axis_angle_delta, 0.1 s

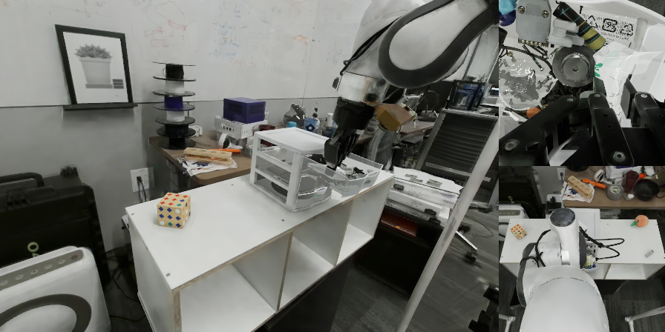R 553 41 144, 12 -1 -99, -16 99 -2, 19. Camera 271 538 365, 70 -59 -39, -62 -78 8

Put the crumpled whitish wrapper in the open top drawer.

position: -0.9 -0.5 0.2; rotation: -0.79 -0.52 0.34 0.5; gripper: 0.0
